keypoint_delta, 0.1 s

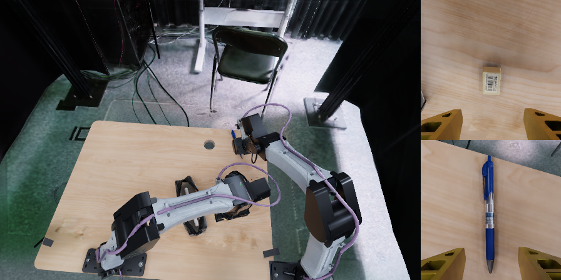R 148 760 414, -13 87 47, 97 0 26, 43. L 79 760 147, 0 100 -1, 97 0 22, 50. Camera 828, 2 87 50, 100 -2 0

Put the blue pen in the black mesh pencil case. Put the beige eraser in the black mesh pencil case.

R500506500496501499504500501 L499506501505501500496501499
